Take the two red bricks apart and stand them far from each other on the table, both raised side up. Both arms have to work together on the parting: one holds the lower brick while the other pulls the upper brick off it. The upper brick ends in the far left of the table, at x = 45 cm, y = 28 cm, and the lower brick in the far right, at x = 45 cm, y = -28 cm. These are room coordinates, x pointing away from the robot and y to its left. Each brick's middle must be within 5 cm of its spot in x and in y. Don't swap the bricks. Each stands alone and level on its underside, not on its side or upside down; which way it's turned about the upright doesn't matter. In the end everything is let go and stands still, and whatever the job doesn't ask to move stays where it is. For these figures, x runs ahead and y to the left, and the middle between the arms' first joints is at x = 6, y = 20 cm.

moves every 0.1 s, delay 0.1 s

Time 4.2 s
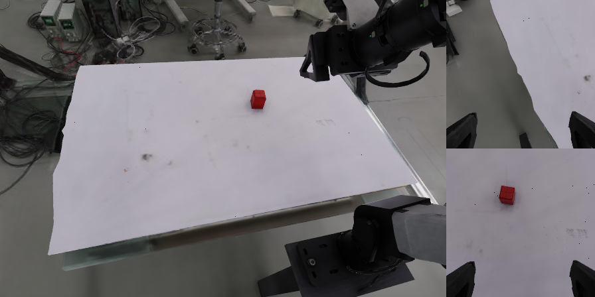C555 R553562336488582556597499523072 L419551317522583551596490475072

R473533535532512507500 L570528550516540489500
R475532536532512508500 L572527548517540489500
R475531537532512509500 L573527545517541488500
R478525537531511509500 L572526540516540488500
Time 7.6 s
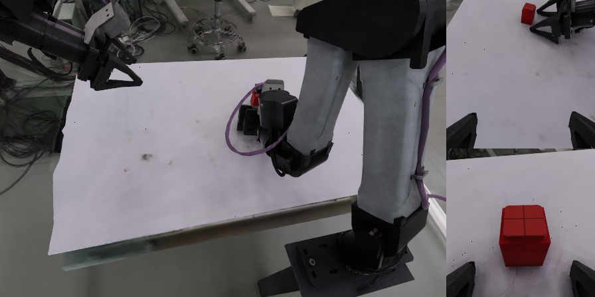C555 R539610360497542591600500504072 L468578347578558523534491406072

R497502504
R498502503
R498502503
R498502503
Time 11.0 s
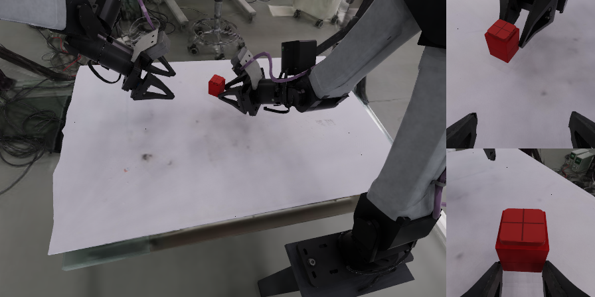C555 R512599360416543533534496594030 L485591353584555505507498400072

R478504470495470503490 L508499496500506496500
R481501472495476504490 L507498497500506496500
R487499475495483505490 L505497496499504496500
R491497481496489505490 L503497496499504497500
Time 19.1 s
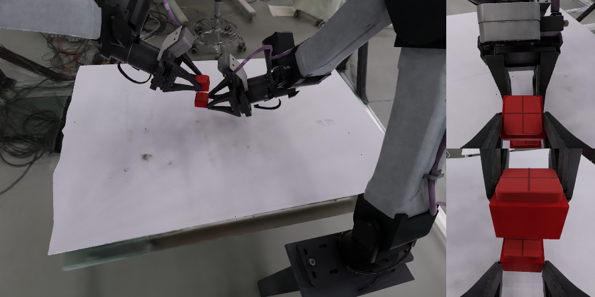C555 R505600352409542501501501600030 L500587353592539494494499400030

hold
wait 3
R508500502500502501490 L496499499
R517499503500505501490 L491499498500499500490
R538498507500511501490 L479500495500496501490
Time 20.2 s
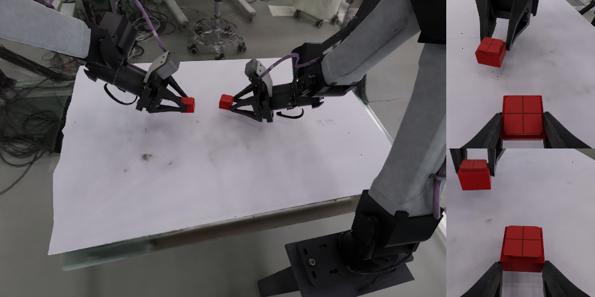C555 R523603355411543517521504598030 L490597345590543494500487401030

R577487520504534500490 L444480505512481504490
R579491521503536499490 L446492505510480505490
R580491522503537499490 L447499505509480505490
R581493522504537499490 L451505506508482505490
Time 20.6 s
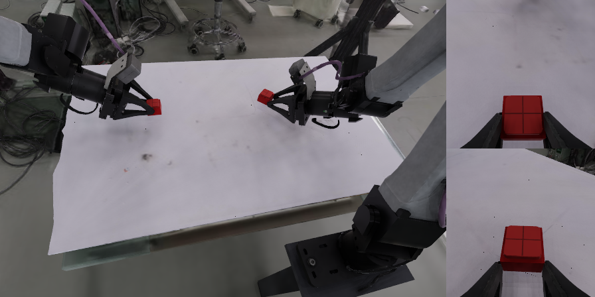C555 R548602359423543547554504584030 L472598341587548512519490402030

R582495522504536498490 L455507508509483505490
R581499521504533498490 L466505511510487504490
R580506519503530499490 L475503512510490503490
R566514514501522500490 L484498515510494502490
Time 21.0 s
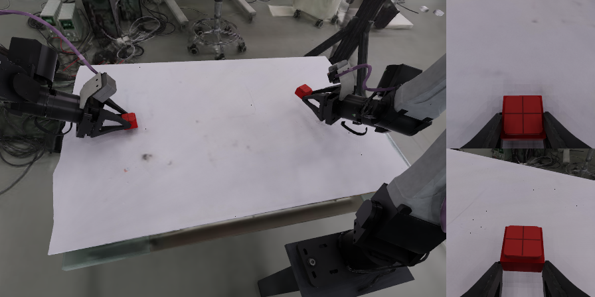C555 R574602365445542572580502560030 L459607338581553525534491407030

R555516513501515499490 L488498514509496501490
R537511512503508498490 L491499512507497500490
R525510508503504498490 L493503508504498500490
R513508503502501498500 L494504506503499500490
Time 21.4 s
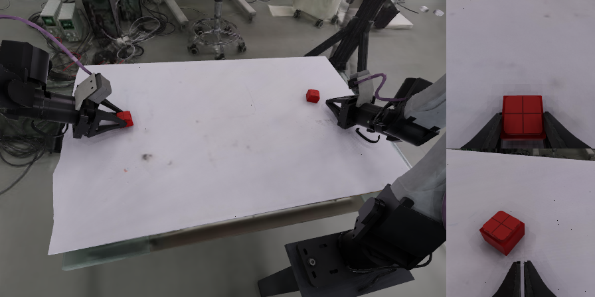C555 R590608369457543579588503547001 L456608340580552530537496407030

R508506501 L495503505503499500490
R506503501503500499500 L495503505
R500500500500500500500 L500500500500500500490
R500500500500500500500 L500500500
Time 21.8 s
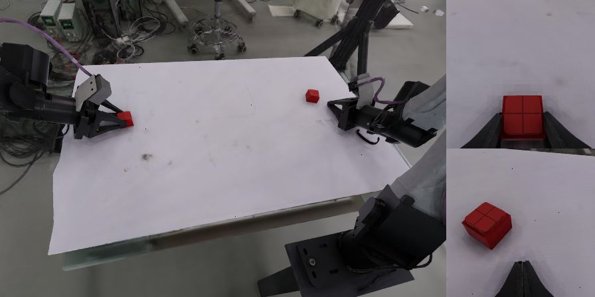C555 R592610370457543580589502547000 L456608341580551531537498407030

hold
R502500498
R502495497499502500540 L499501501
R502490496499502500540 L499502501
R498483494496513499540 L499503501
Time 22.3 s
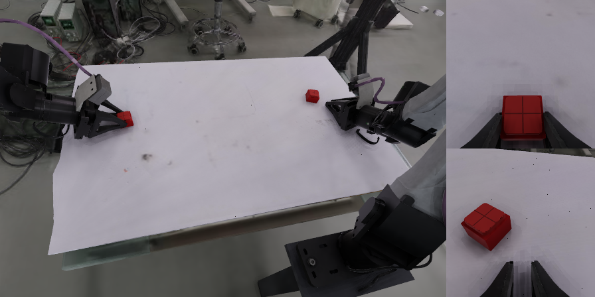C555 R592610370457543580588502547026 L456608341580551531537498407030

R495476493493523498533 L499504501
R489475494491533497526 L499504501
R491476500492539496511 L500504500
R494485505492545495500 L500504501
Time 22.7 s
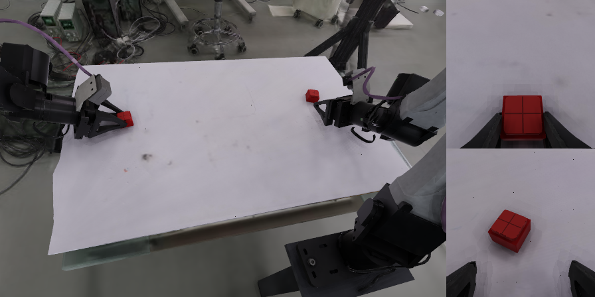C555 R585606367470551581595504532071 L456608341580551531537498407030

R497493507491550495500 L499504501
R503502514495541497500 L499504501
R511509518498531498500 L499504501
R521510520501522499500 L499504500
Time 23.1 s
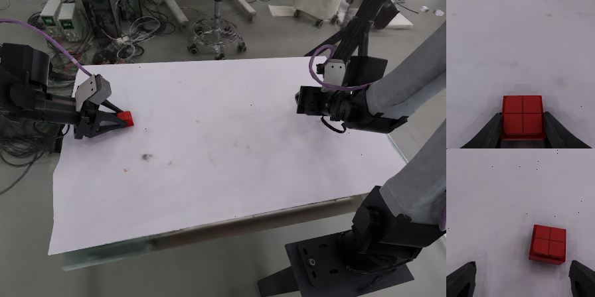C555 R575605369497560580600501503071 L456608341580551531537498407030

R521510518502515499500 L499504500
R515502514504510499500 L499504500
R511496514506507499500 L499504500
R509494510505505499500 L499504499
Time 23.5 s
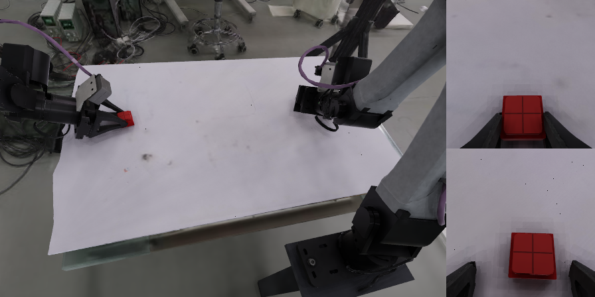C555 R579611374507562578600500491071 L456608341581550531537498407030

R508494507504505499500 L498504499
R508495504503504499500 L499503499
R507495504503504499500 L499503499
R507495504503504499500 L499503499
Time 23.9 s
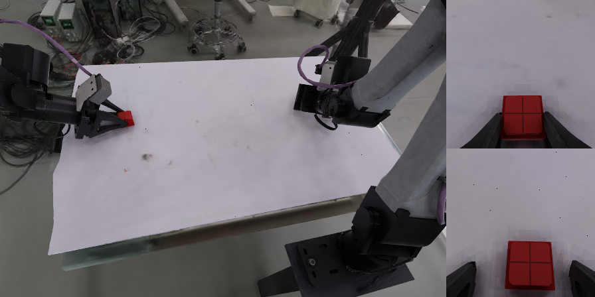C555 R579611375508561579600500490071 L456608341581550531537498407030

R506495504503504499500 L499503499
R506495503503503500500 L499503499
R504495503503502500500 L499503499
R502495502 L499503499
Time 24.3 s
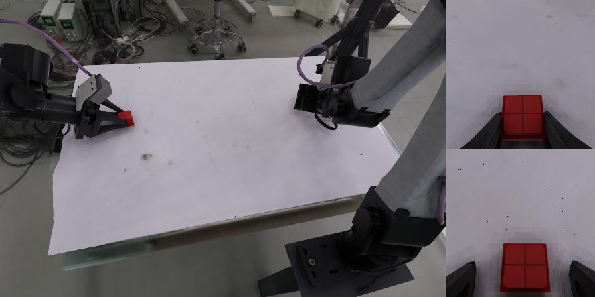C555 R580610375510560579599500488071 L456608341581550531537498407030

R501497502 L499503499
L499503499
L499503499
L499502499
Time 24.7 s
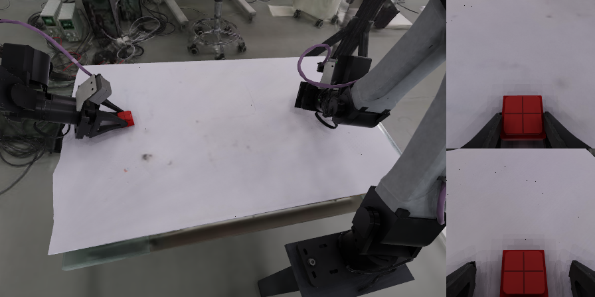C555 R580609376510559580599500488071 L456608341581550531537498407030

L499503499
L499503499
R500501499499500500460 L499502499500500500534
R500501499499500500460 L499502499500500500534
R500501499499500500460 L500501499500500500529
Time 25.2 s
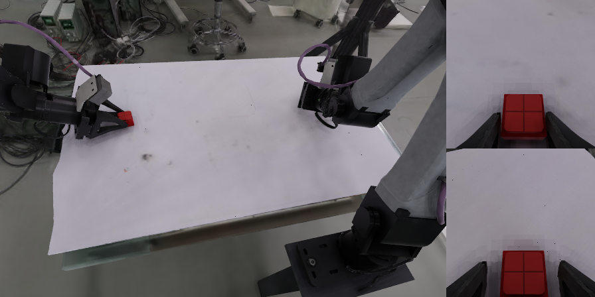C555 R580609376510559580599500487043 L456609341581551531537498407048

R500501499499500500467 L500497500
R500501499499500500470 L500497501
R500501499499500500470 L500497501
R500501499499500500470 L500497501
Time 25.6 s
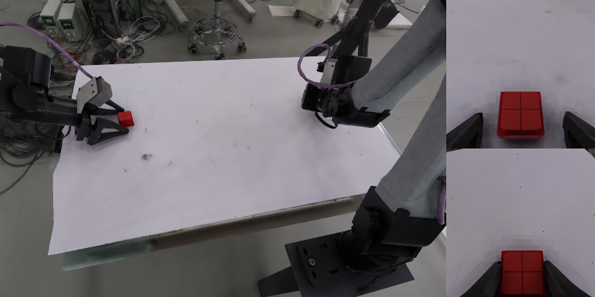C555 R580609376510559580599500487030 L456610340581551530536498407063

R500496499 L498491500
R501492499 L496485499
R510485496 L490471496
R518479494 L483458494
R525484493 L479451492
R525494492 L480445495506502497500
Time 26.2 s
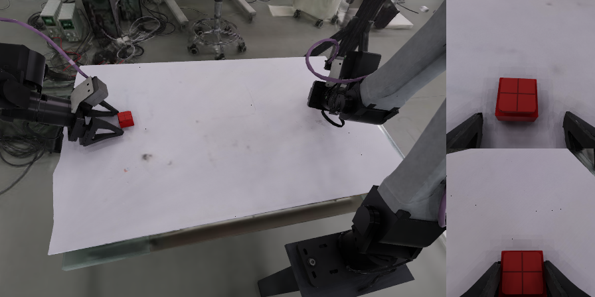C555 R585606375513559580599500484030 L452609338577556529540493409063

R515508492500496500490 L488449498509504495500
R506514493499495500490 L494454500509505495500
R497514495500494500490 L500460504510505494500
R494511498501494500490 L503461508512505494500
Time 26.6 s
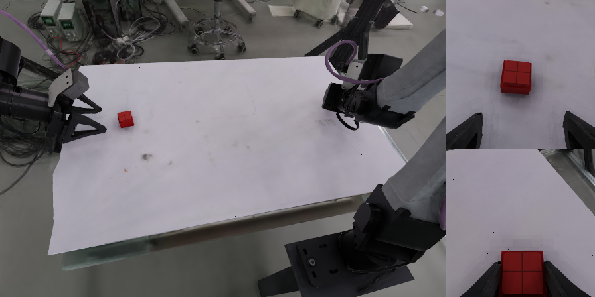C555 R594607373514560579598500482030 L446604335576559528542490410063

R494505500502495499490 L504460512514505494500
R495503501503496499490 L504459514514504494500
R495503499502497499490 L504459515515504494500
R495503498501497500490 L504459516515504493500
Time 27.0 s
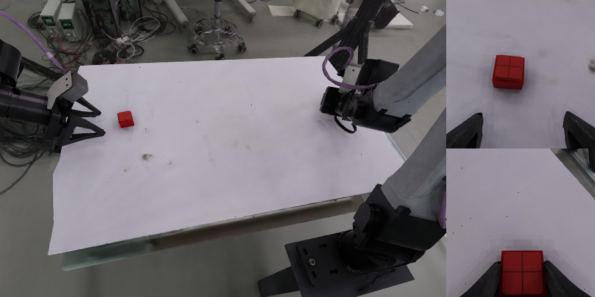C555 R593609373513559580599500484030 L446604333576559527541489409063

R495503498500497500490 L504462514514504493500
R495503498500497500490 L505472509510503494500
R495503497500497500490 L506486502505503495500
R496503497 L505495499501502496500
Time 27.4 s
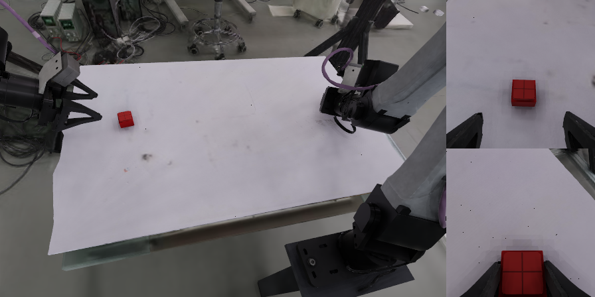C555 R593609373512559580599500485030 L446595337578554532539498408063

R496503498 L503499499
R498503498 L502501499
R498503498 L501502500
R499503498 L500503500
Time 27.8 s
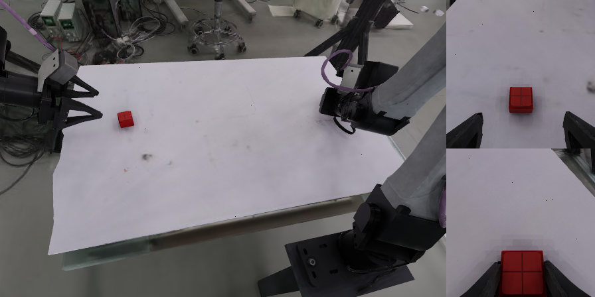C555 R592609373511558581599500486030 L447593337580551531537498407063

R499503498 L500503500
R500503498 L500503500
R499503498 L500503500
R499503498 L500503500
R499503498 L500503500
R500503498 L500504499
R500503498 L500504499
R500503498 L500504499
R499503498 L500503499
R500503498 L500502499
R500503498
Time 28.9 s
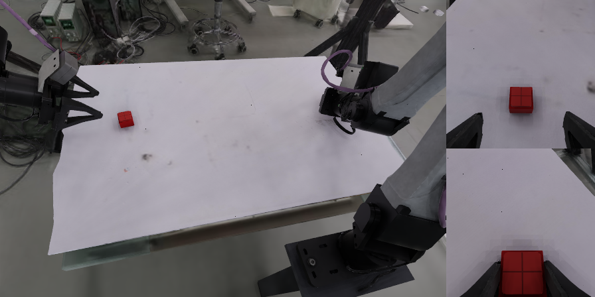C555 R592609373511558581599500487030 L447594337580551531537498407063

R500503498
R499503498498500500533
R500502498498500500533
R500502499499500500529
R501497502
R501497502
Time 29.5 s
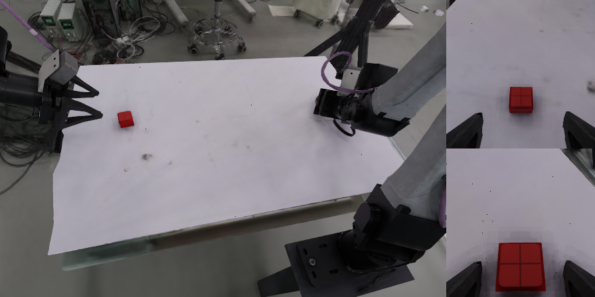C555 R592611372511560580599500486062 L447594337580551531537498407063

R501497502
R500497502
R500491501
R500485499
R499471492
R498458486
R499451485504500499500
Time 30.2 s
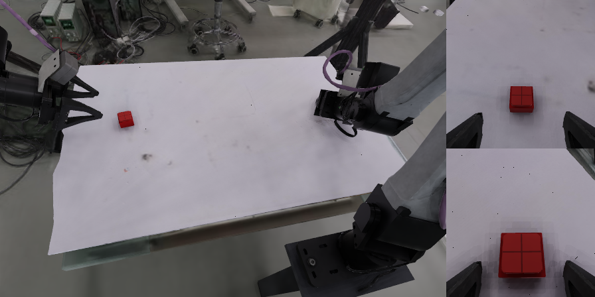C555 R591609369510562578599500487062 L447594337580551531537498407063

R499453486505500499500
R499468488
R500480489
R502487496
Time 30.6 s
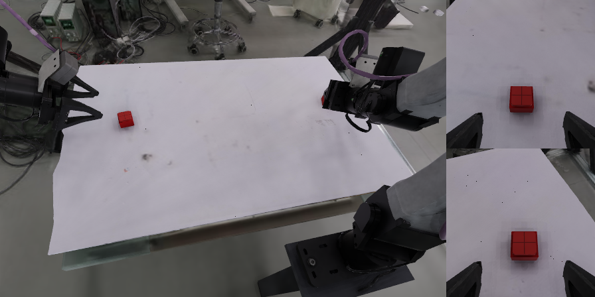C555 R590598364510561579599500487062 L447594337580551531537498407063

R503488500503501499500
R503486504505501499500
R503484506506501499500
R503482507506501498500
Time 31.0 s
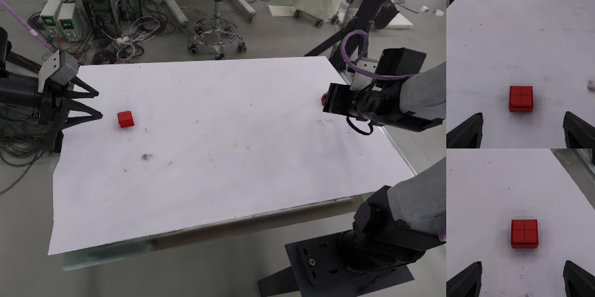C555 R590599362510564577599501487062 L447594337580551531537497407063

R504482508507501498500
R504483507506501499500
R503488506505501499500
R503491505504501499500
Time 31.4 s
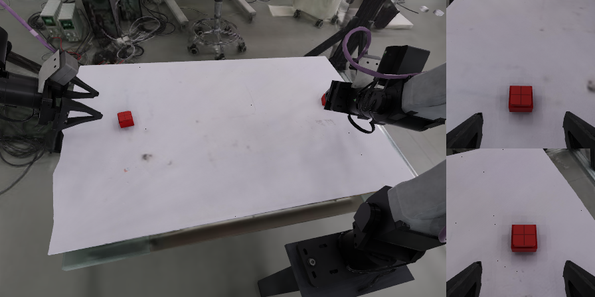C555 R590596362510561578599500487062 L447594337580551531537497407063

R502493505503500499500
R502495504
R501496503
R501497503
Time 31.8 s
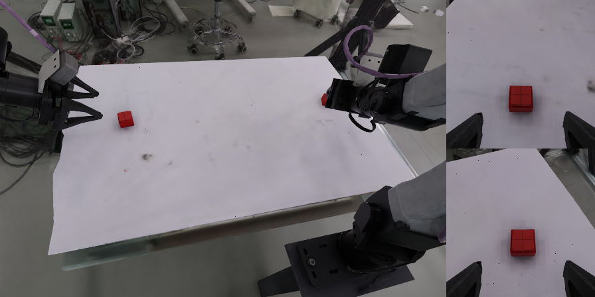C555 R590595363510560579599500487062 L447594337580551531537497407063

R501498502
R501498502
R500499501
R500499501
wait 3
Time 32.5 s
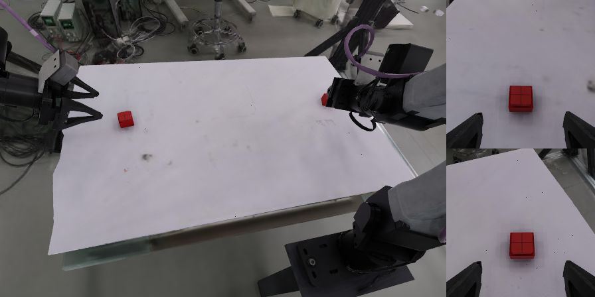C555 R591594363511559580599500487062 L447594337580551531537497407063

hold
hold
hold
hold
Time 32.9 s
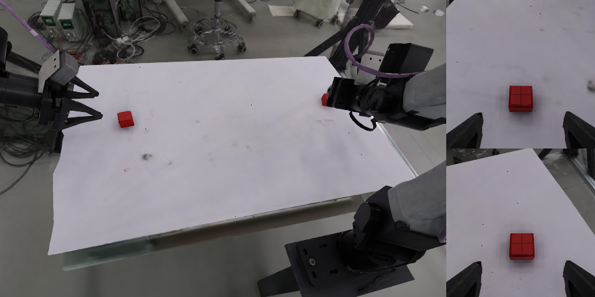C555 R591594363511559580599500487062 L447594337580551531537497407063

hold
hold
hold
hold
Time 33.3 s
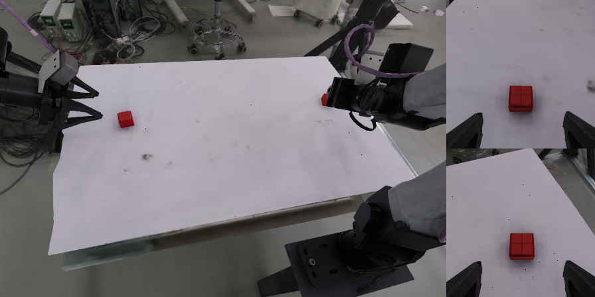C555 R591594363511559580599500487062 L447594337580551531537497407063

hold
hold
hold
hold
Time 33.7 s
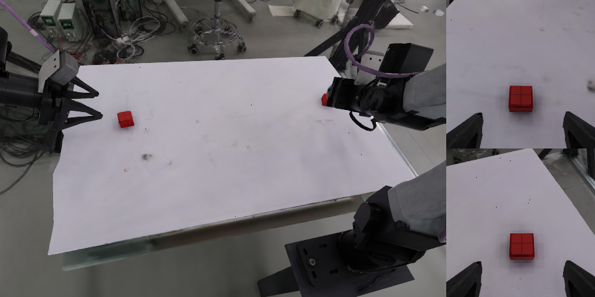C555 R591594363511559580599500487062 L447594337580551531537497407063

done
